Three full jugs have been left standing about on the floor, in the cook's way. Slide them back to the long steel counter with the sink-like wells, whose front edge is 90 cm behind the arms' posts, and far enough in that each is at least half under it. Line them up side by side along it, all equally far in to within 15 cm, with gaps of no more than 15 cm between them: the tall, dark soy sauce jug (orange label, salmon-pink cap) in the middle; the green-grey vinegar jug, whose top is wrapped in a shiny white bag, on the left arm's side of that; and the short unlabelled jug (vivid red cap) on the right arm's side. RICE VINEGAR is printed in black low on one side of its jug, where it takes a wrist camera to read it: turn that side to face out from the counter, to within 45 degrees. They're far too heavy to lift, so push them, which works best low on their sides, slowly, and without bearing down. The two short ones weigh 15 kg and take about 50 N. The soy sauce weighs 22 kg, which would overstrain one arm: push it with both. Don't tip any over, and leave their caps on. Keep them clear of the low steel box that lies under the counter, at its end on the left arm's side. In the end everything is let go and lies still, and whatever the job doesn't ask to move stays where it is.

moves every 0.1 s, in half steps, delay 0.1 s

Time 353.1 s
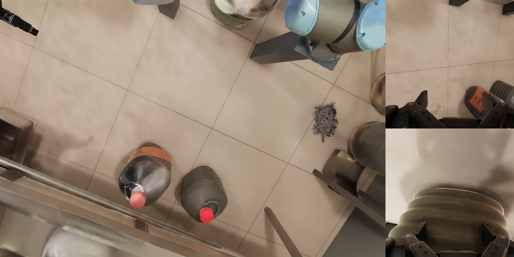C604 R596858379458575449587518454088 L370727283529590466582458461087

R486514508497494499500
R483514506
R483512501
R489506496
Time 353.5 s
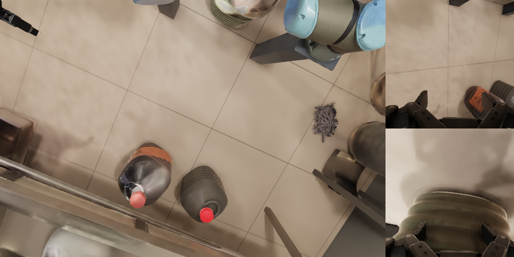C604 R593861380460574447588517456088 L370727283529590466582458461087

R489500485
R486500480
R486498480
R484500474
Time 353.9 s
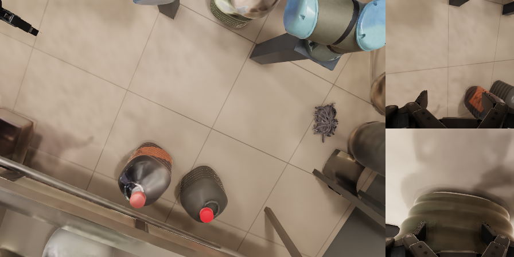C604 R593861379459575447588517456088 L370727283529590466582458461087

R483496477
R482500469
R482496475
R477498464
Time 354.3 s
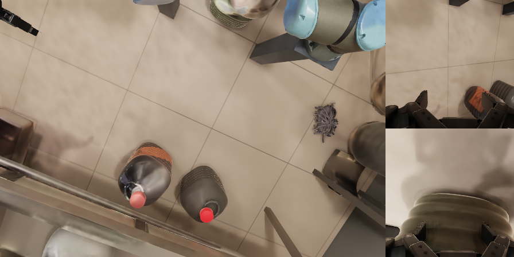C604 R593861379460576448588517456087 L370727283529590466582458461087

R479492472
R480494465
R479490472
R484494470496498500500
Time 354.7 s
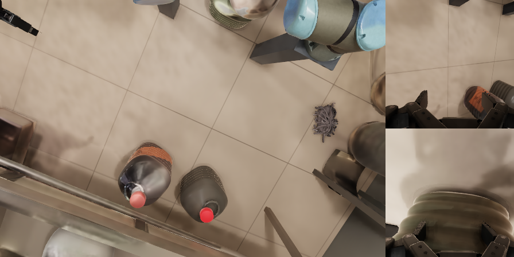C604 R592861377460575448588517456087 L370727283529590466582458461087

R481486471
R481490467493498499500
R484488474
R480490461493500499500
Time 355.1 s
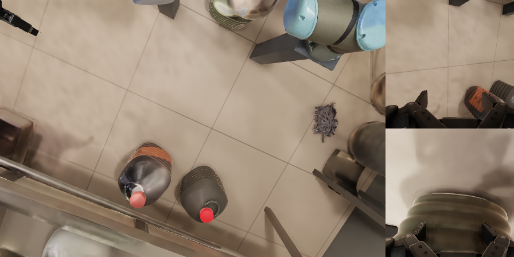C604 R591861376460576448588517456088 L370727283529590466582458461087

R482486471495500498500
R482490460493500499500
R483488468493500499500
R500500500500500500500
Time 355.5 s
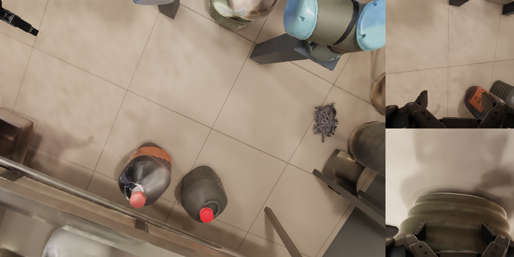C604 R591860377461577449588516456088 L370727283529590466582458461087

R500500500
R500510500
R501508506
R501506506
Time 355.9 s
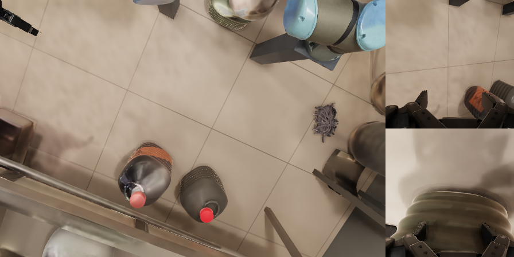C604 R591861377461577449588516456087 L370727283529590466582458461087

R492500493496496500500
R485500482492492501500
R486500484494492501500
R489500485496496502500
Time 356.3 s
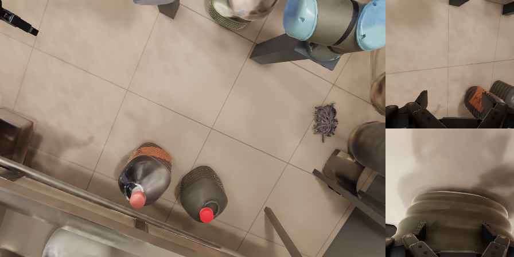C604 R590861376462576447590515458088 L370727283529590466582458461087

R489500481
R485500476
R483500477
R487498475
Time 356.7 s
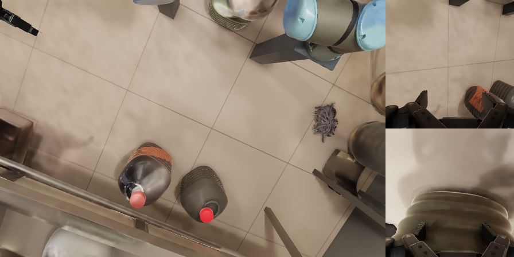C604 R590861377462576447590516459087 L370727283529590466582458461087

R484498470496498500500
R483494472
R486496469493498499500
R485490472495498498500
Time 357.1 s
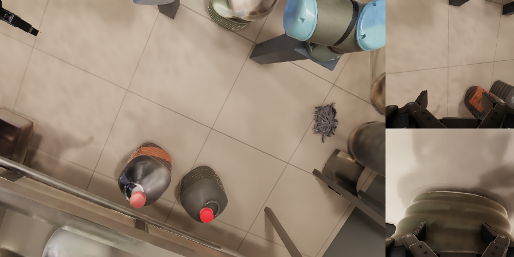C604 R590861377462576447590516459087 L370727283529590466582458461087

R500500500500500500500
R500500500500500500500
R499508498
R500506504
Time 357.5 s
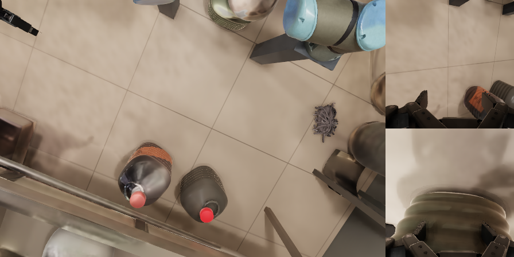C604 R589861375462575446590515458087 L370727283529590466582458461087

R501506506
R492500493497498499500
R485500482497496499500
R486500484
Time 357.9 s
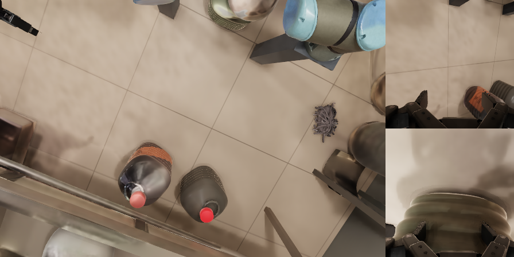C604 R589862375463575446590515459088 L370727283529590466582458461087

R492500486
R487500482
R488498479
R485498481
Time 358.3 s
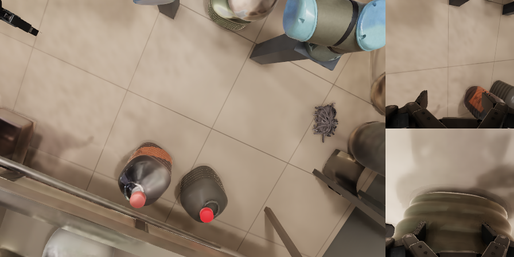C604 R589862375463575446590515459088 L370727283529590466582458461087

R483498472
R483494477
R500500500500500500500
R500500500
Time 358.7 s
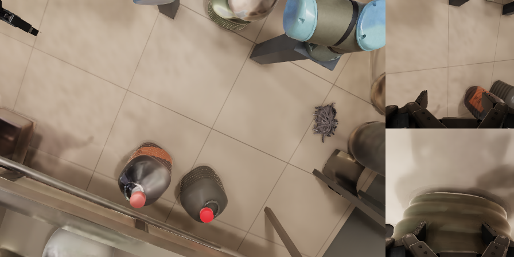C604 R589862376464576446590515460087 L370727283529590466582458461087

R503510501
R502506505
R502504505
R494498492496498500500
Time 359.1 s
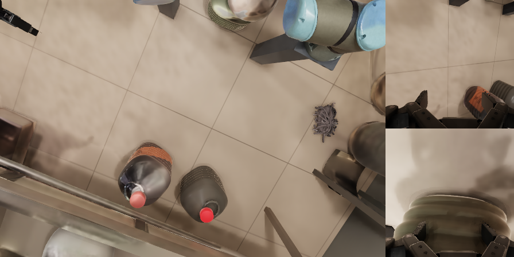C604 R589863375463576446590515459087 L370727283529590466582458461087

R487498486
R487500486
R492500486
R491500484
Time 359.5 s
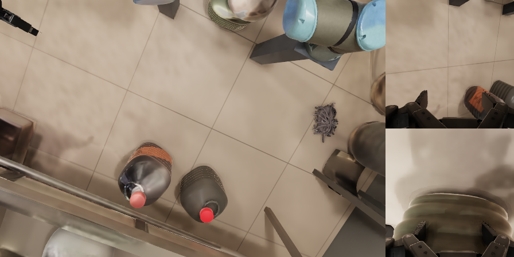C604 R588863375464575445590514460088 L370727283529590466582458461087

R490498483
R489498481
R488496479
R489496476494498501500
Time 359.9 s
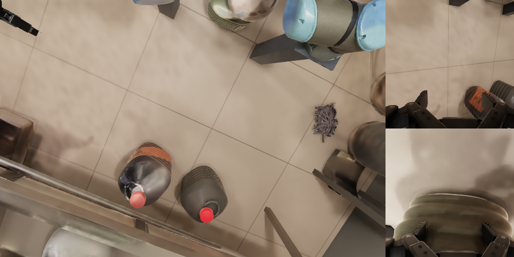C604 R588862375464576446590514460088 L370727283529590466582458461087

R488496474494498501500
R486496469493498499500
R486492469493498499500
R479490453490498498500
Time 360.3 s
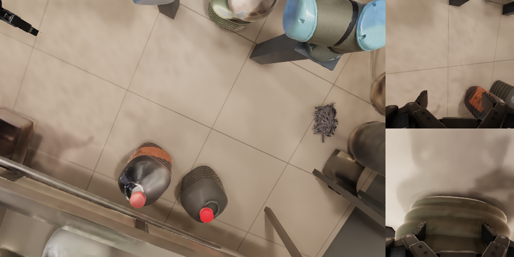C604 R588863375464576446590514460088 L370727283529590466582458461087

R484490464495500498500
R500500500500500500500
R500500500
R503512512
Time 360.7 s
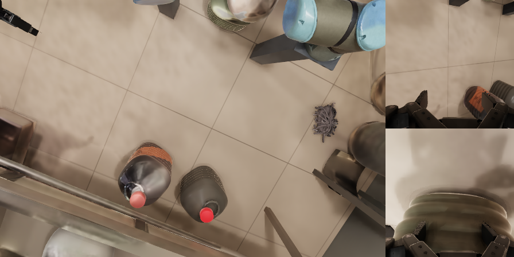C604 R587862374465577446591513460088 L370727283529590466582458461087

R502508510
R501504506
R501490506497498499500
R501482513494496501500
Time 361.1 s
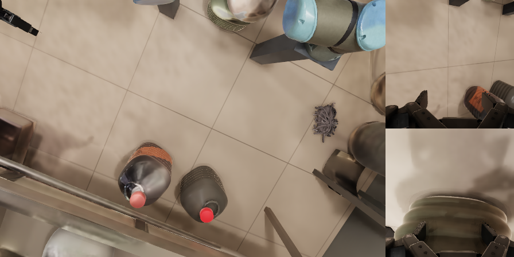C604 R588863375465576446591514460088 L370727283529590466582458461087

R499476513496496500500
R496476511
R495484502
R496492502
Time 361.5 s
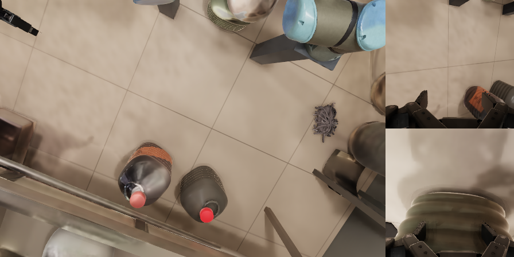C604 R587859375465575443591513461088 L370727283529590466582458461087

R492498493
R488498483
R490498487
R494496492
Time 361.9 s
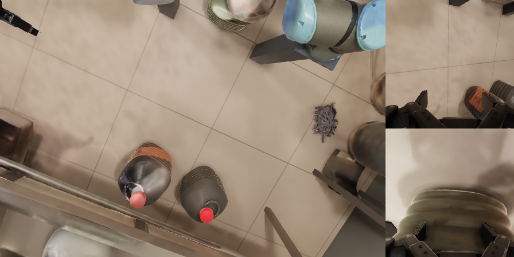C604 R586859374466575444591513461088 L370727283529589466582458461087

R493498490
R492496486
R491498484
R490496483
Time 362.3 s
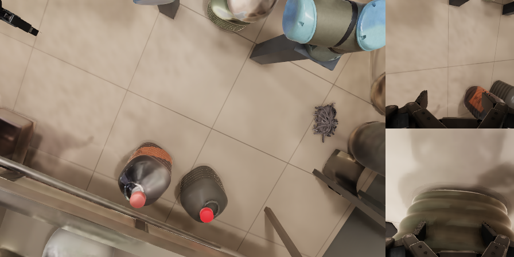C604 R586859374466576445591513461088 L370727283529589466582458461087

R489498481
R488496479
R490496478
R490496474
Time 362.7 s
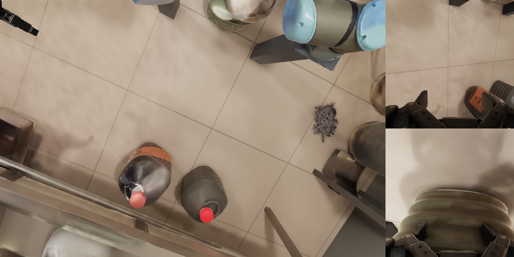C604 R585859374466576445591513461088 L370727283529589466582458461087

R490494474497498497500
R486496465495498498500
R488492468
R482494455493500499500
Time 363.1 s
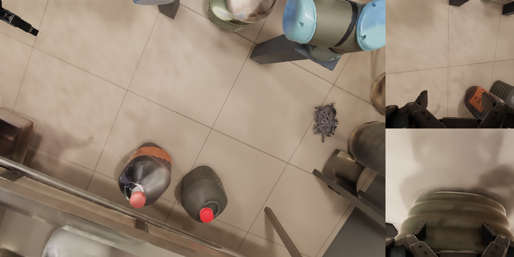C604 R585859373466577445591512461088 L370727283529589466582458461087

R487492466495500498500
R482494451493500499500
R484488465495500498500
R500500500500500500500
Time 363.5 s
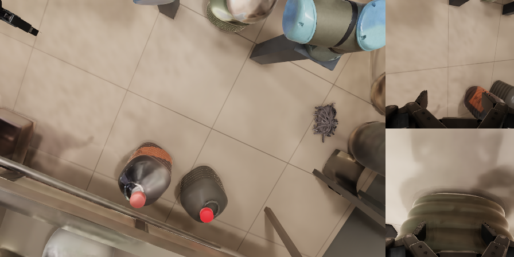C604 R585859372467577445591512461088 L370727283529589466582458461087

R500500500500500500500
R502508499
R502504504
R501500502
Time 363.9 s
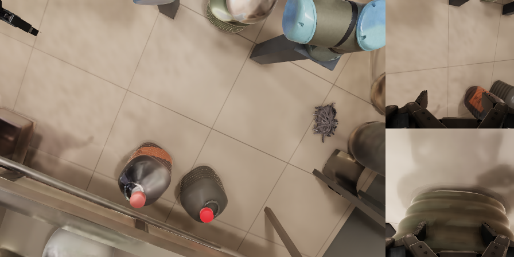C604 R585859372467577445591512461087 L370727283529589466582458461087

R496498491498502501500
R492498482495502502500
R491500484
R492500482
R491500480
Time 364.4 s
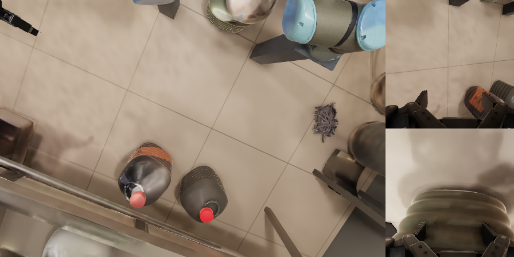C604 R585859372466576445591512460088 L370727283529589466582458461087

R490500478
R489498476
R488496474
R488496473
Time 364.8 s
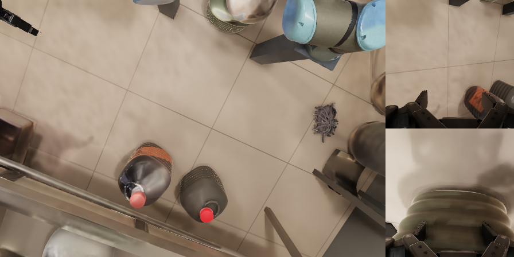C604 R585859372466577446591512460088 L370727283529589466582458461087

R488496473
R488496474496500500500
R489496472
R487494466495500498500
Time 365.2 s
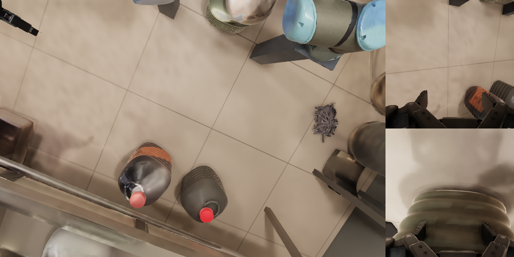C604 R585859371466577445591512460088 L370727283529589466582458461087

R488490468
R480490452492500497500
R484488464494500496500
R500500500500500500500
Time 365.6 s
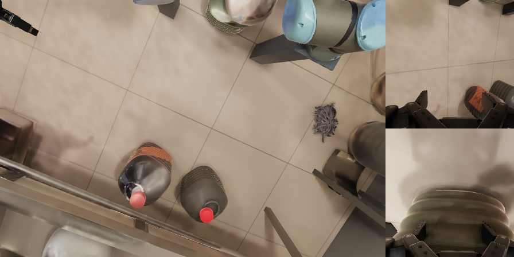C604 R585859370466577446591511460088 L370727283529589466582458461087

R500500500
R509510511
R508508512
R503502507
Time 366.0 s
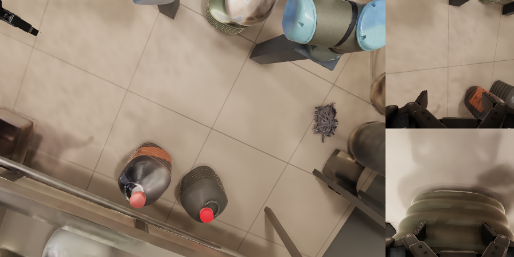C604 R585859371466577446591511460088 L370727283529589466582458461087

R494498492496498500500
R489498481493496499500
R490500483494496501500
R493502490
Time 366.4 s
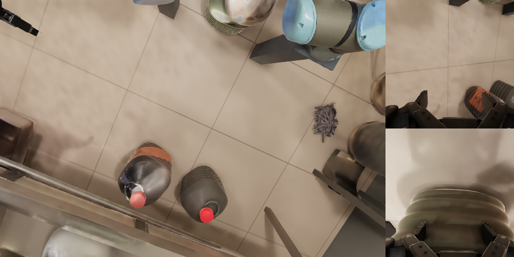C604 R584859370467576444591510460088 L370727283529589466582458461087

R492500488
R491500484
R492500482
R491498480
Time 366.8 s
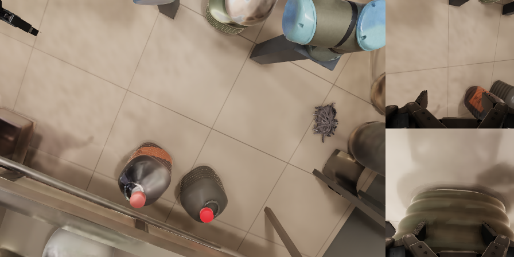C604 R584859370467576444591511461088 L370727283529589466582458461087

R489496476497500499500
R488496474
R484496465
R485494472497500497500
